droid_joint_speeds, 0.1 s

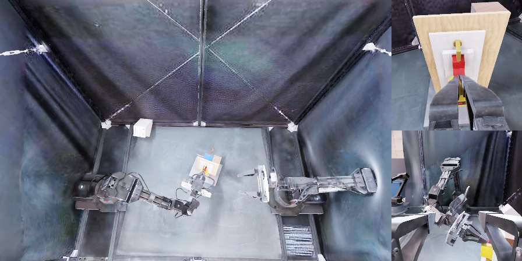R joints 0 -56 68 -1 -16 1, -7 -174 314, -2 100 4, 100 2 1, 58. L joints -15 28 9 82 76 -125, 82 -21 154, 90 -36 -25, -37 -93 0, 0. Camera -219 18 1251, 44 0 -90, 2 -100 1

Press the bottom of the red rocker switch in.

[0.00, 0.00, 0.00, 0.00, 0.00, 0.00, 0.00, 0.02, 0.04, 0.02, 0.03, -0.03, -0.05, 1.00]
